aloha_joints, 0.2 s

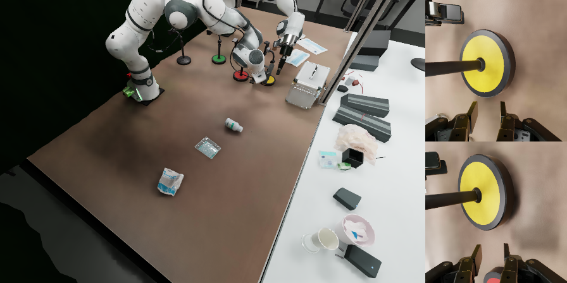R joints 15 46 24 -99 48 150 -15, 527 -31 39, -12 65 -75, 2 -76 -65, 33. L joints 16 76 -61 -87 49 149 125, 646 74 53, 8 -57 -81, -14 80 -58, 33. Camera 816 -1084 765, -29 49 -82, 85 52 1
[0.288, 1.324, -1.069, -1.512, 0.861, 2.593, 2.182, 0.37, 0.259, 0.809, 0.416, -1.733, 0.835, 2.616, -0.262, 0.37]

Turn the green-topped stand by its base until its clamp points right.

[0.372, 1.268, -1.130, -1.618, 0.831, 2.415, 2.257, 0.36, 0.250, 0.687, 0.397, -1.869, 0.906, 2.627, -0.027, 0.37]
